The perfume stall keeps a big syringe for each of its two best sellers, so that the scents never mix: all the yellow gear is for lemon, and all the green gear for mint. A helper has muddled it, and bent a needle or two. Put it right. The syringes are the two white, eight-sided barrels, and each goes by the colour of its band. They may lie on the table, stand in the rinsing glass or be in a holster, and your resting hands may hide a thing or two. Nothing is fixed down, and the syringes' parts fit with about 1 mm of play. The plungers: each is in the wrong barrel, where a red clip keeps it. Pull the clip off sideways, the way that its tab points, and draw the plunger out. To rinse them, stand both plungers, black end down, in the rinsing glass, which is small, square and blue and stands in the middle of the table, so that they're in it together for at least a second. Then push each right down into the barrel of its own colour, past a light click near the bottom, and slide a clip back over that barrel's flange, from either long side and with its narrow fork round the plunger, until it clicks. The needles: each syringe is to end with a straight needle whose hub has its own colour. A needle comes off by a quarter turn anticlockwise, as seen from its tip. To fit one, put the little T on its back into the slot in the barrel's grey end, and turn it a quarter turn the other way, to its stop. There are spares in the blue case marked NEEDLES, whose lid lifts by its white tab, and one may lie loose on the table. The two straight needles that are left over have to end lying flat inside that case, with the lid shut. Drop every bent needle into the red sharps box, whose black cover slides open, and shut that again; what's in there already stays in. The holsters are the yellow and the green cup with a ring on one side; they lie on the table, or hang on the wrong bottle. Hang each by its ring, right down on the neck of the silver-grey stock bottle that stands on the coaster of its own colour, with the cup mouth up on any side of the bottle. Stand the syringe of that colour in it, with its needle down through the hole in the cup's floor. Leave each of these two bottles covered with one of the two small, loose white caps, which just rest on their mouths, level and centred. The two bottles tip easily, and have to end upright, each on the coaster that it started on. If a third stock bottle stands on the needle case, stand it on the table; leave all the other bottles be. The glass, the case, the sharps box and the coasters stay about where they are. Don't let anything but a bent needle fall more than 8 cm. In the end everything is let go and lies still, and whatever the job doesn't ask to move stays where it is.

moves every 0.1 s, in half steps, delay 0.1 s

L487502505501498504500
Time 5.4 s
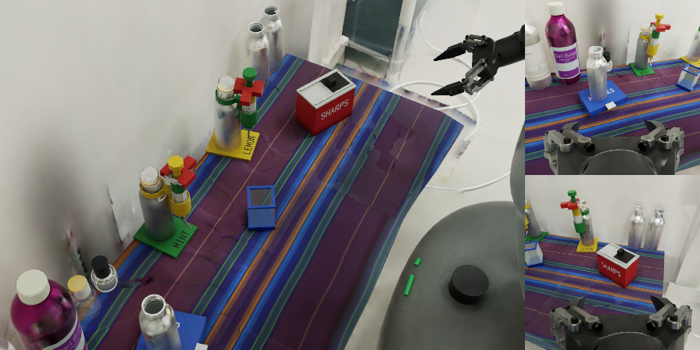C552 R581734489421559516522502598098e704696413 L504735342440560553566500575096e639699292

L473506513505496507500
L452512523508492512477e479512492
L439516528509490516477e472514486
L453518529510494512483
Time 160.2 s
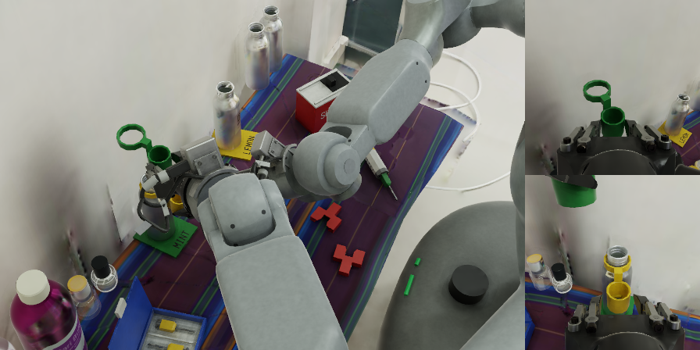C552 R464748426421558520523499597043e579690481 L461708418455553571584500554034e521655277

R498498502500498500463e506508499
R498498502500500500467
R500498502500500500467
R500498502500500500467
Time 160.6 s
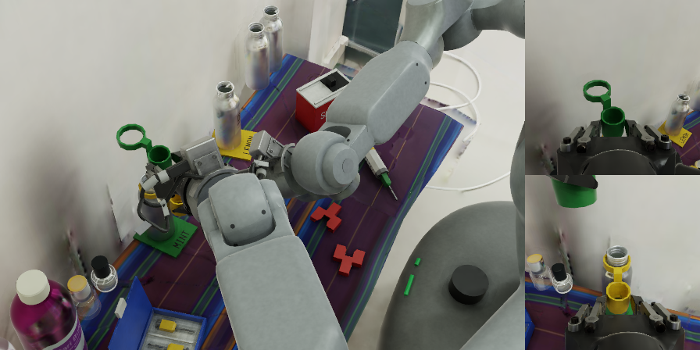C552 R464748426421558519523499597034e580690481 L461708418455553571584500554034e521655277

R498496502
R498494502
R498490502
R498484502
R498480502
R497478504
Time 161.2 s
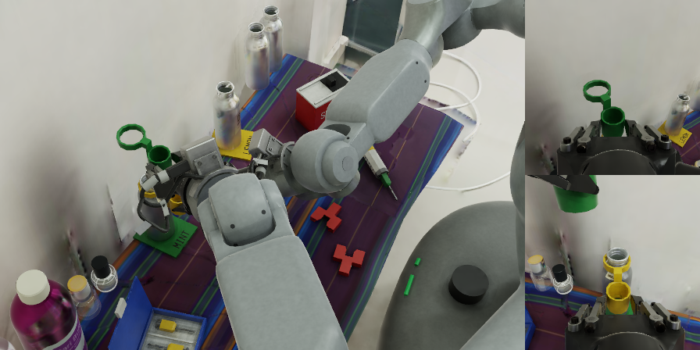C552 R463746426421558519523499597034e579690481 L461708418454553571584500554034e521655277

R499476504
R499476504
R499480504
R499482504
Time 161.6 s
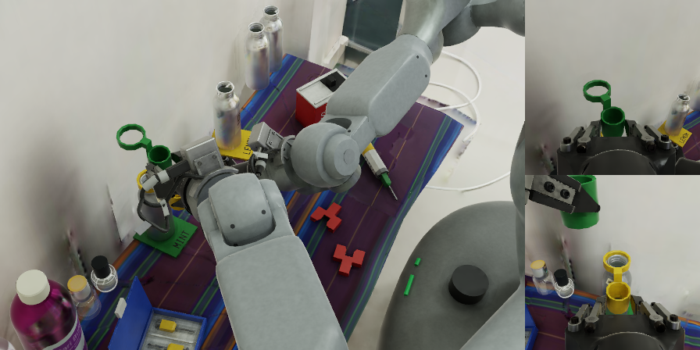C552 R463743426421558519523499597034e579689482 L461708418454553571584500554034e521655277

R499488504
R497492504
R499496504
R499496504
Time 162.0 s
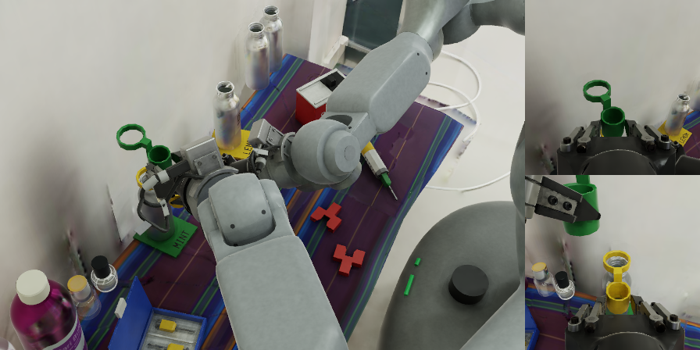C552 R463741426421558519523499597034e579688482 L461708418454553571584500554034e521655277

R499496504
R499496504
R499496504
R499498504
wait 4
R500490502
R502482502
R512474521498504498490
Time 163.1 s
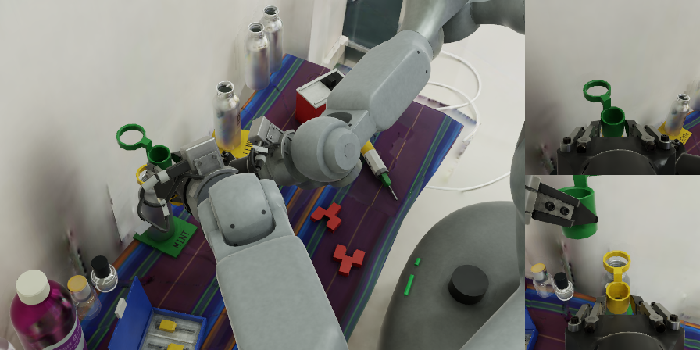C552 R463740426421558519523499597034e579688483 L461708418454553571584500554034e521655277

R525474540497506495490
R531480557497508493490
R536492566498510491490
R537498567498510491490e542506533
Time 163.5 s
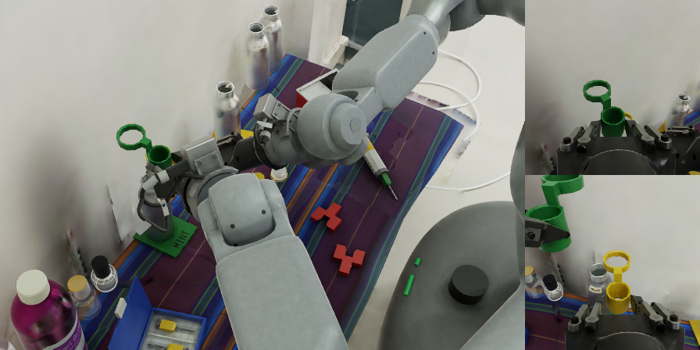C552 R468736434424562522527500596034e583686488 L461708418454553571584500554034e521655277

R537498567495508493490e547508532
R538500565496508491490
R537498569496510491490
R524498544497506495490
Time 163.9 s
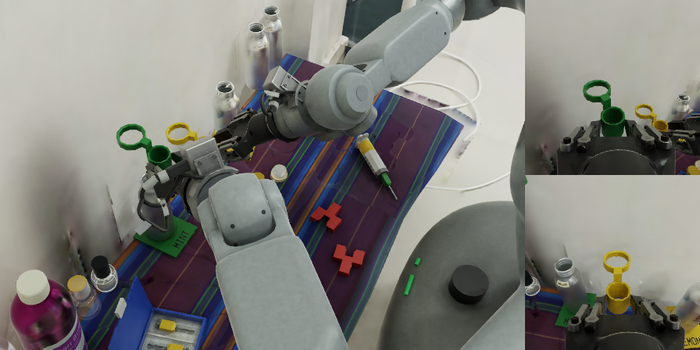C552 R476736447430567524533500595034e591685494 L461708418454553571584500554034e521655277

R523498546499506496490
R532502553497508493490
R537500569498510491490
R523498548499506494490
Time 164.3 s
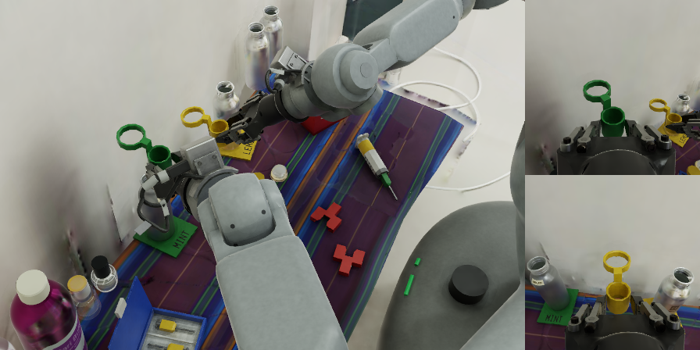C552 R482736457434571526537500593034e597683499 L461708418454553571584500554034e521655277

R523498546499506496490
R531500549497508493490
R531500557497508493490
R523498546497506495490
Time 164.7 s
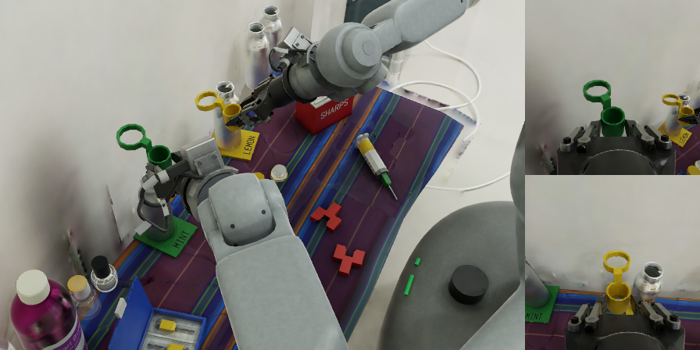C552 R487736467439574528542500591034e603681503 L461708418454553571584500554034e521655277

R519498537497504495490
R517498528499504496490
R511498525
R511500518500502498490e506476511
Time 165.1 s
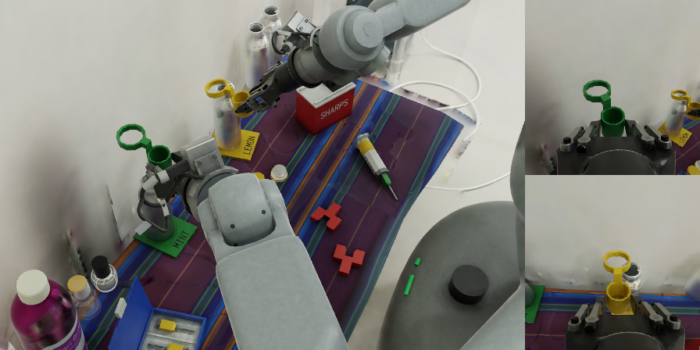C552 R491736474442576529544500590034e607679506 L461708418454553571584500554034e521655277

R509502514e503472513
R508504512500502498490
R511508508
R508502510498502498490
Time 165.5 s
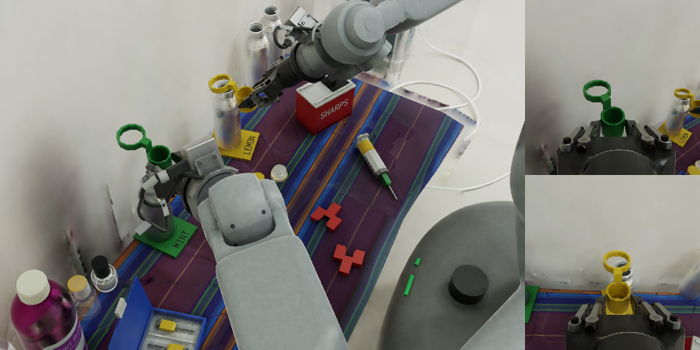C552 R492736476443577529546500589034e608675508 L461708418454553571584500554034e521655277

R508502512
R504500511
R503500507e499484506
Re495484503
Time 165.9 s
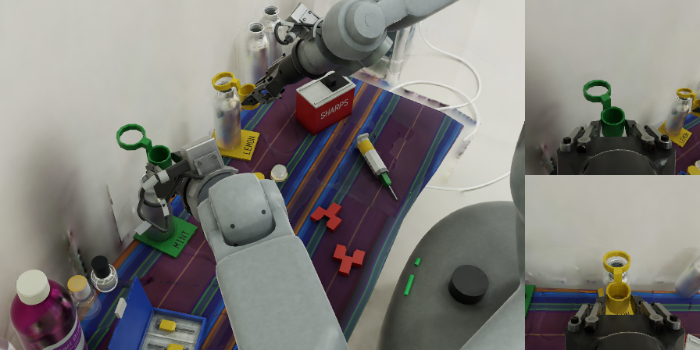C552 R494736478444578529546500589034e609674508 L461708418454553571584500554034e521655277

hold
R502506498
R500504498
hold
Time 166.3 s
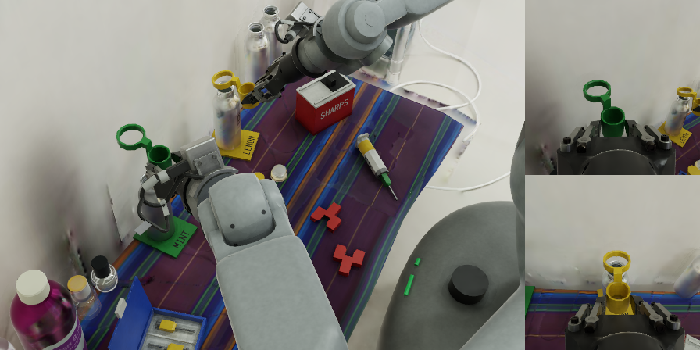C552 R494736479444577529546500589034e609673509 L461708418454553571584500554034e521655277

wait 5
R500502498498502498490
R501502496
R496504497497502495490
R496506497
R498506498e492488500
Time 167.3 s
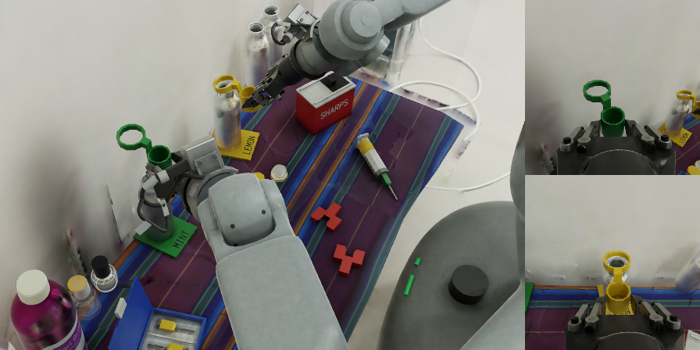C552 R494737478447580529547500588034e608673509 L461708418454553571584500554034e521655277

R503510496e497488504
R505512497504500503490
R506510499505500507490
R507510497504498509490
